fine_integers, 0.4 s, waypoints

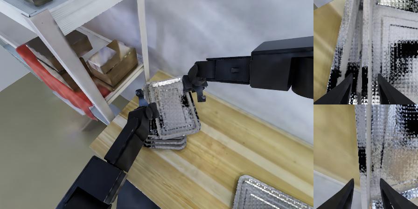R 622 -132 78, 9 14 -99, -17 98 13, 43. L 533 49 45, 56 -25 -79, 12 -92 38, 41. Base. Camera 221 24 646, 50 1 -87, -1 -100 -1
62207,-13195,7820,-2511,30239,2059,4252,53294,4888,4466,26738,3242,7883,4127,0,0,0

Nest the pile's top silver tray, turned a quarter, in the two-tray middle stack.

62015,-13204,7579,-2530,30265,2047,4118,53507,4756,4655,26716,3180,7957,4072,0,0,1
